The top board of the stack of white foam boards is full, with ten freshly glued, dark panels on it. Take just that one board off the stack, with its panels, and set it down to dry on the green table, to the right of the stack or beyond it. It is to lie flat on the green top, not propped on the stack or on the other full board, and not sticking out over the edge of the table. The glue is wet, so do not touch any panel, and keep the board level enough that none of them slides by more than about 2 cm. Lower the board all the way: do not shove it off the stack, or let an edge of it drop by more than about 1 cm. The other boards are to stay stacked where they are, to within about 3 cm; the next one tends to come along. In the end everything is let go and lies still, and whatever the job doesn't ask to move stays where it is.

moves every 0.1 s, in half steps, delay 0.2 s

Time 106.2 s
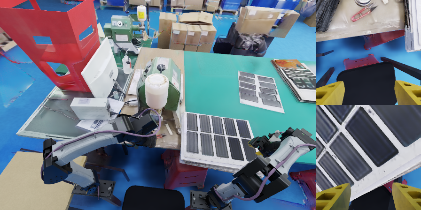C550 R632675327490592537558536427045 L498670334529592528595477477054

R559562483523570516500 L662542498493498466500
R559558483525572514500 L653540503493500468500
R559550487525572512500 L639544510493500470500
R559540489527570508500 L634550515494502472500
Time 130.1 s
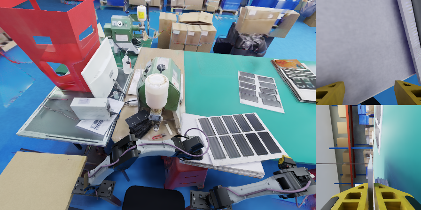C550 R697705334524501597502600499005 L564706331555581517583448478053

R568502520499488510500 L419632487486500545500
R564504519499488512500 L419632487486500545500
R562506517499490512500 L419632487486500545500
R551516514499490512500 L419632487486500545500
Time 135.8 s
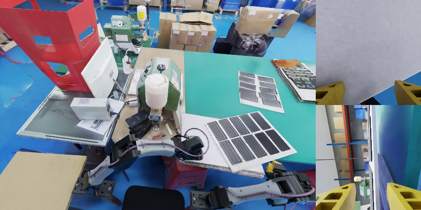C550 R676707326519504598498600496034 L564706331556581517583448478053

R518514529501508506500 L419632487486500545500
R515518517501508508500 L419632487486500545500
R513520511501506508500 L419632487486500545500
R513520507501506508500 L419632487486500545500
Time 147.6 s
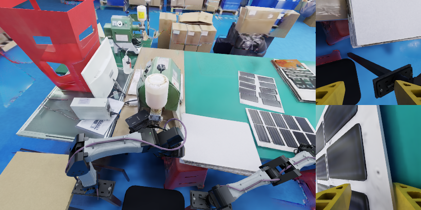C550 R742716347561565546475570433044 L531673322551584516585452479053

R494498529507480493500
R496502528507480493500
R496502528509480493500
R496502528509480493500
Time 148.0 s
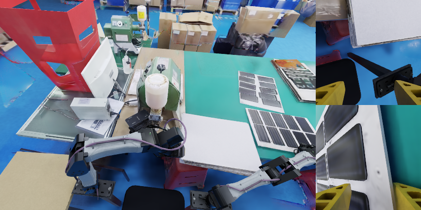C550 R743716347561564546476570433044 L531673322551584516585452479053

R492504529508480495500
R494504527508482495500
R494504527508482495500
R492504527510482495500
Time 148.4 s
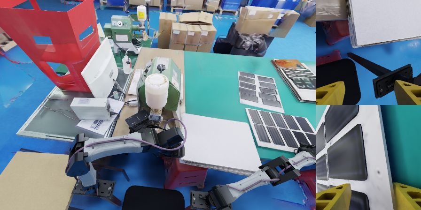C550 R743716347562564546477570433044 L531673322551584516585452479053

R492504527508482495500
R492504525508484497500
R486508519506486503500
R486506519508488505500
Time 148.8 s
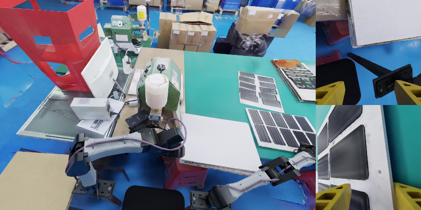C550 R744716348563561547481571433044 L531673322551584516585452479053

R485506517508490505500
R487508517506490505500
R487508517504492506500
R485508513502494506500
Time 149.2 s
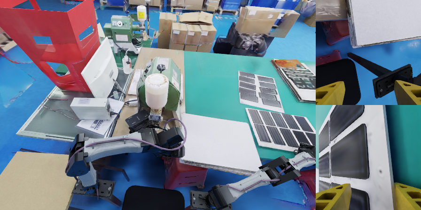C550 R744715348563560550483572433044 L531673322551584516585452479053

R485508511503496508500
R485510509501496508500
R485510507501496508500
R485510507501496508500
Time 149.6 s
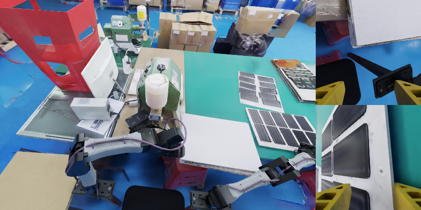C550 R744715349562559552485574434044 L531673322551584516585452479053

R484510501501498508500
R484512497499498508500
R481514488497498510500
R478516480497498510500
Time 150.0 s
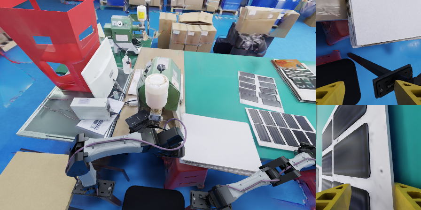C550 R744715349563558552486574435044 L531673322551584516585452479053

R478518474495500512500
R479520466491502513500
R485522459485504513500
R486524453479504516500
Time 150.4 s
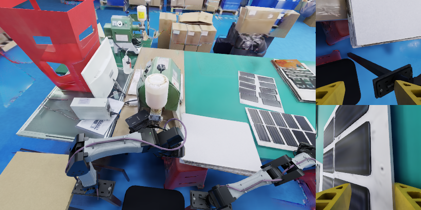C550 R742715349561557554488575435044 L531673322551584516585452479053

R485526447475506516500
R487526443471508516500
R491524437475508512500
R492522432477510512500
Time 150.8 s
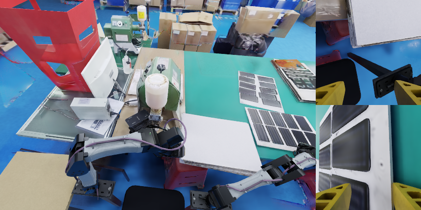C550 R741716348558561553488571431044 L531673322551584516585452479053

R496520426481512510500
R493518422483512509500
R495514414485514509500
R498510410487514507500
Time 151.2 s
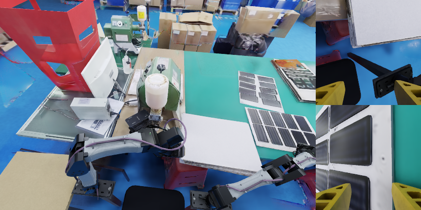C550 R738716347556564553489569428044 L531673322551584516585452479053

R498494404486516505500
R496476400486516505500
R491446396486516503500
R491414396486516499500
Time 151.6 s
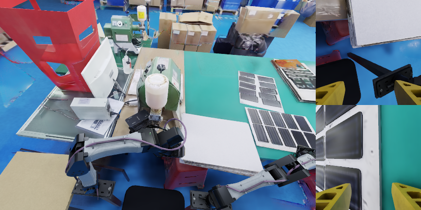C550 R735716342553566553487568428044 L531673322551584516585452479053

R492384404488514495500
R497352414491512487500
R508344429492510481500
R511356439494510478500
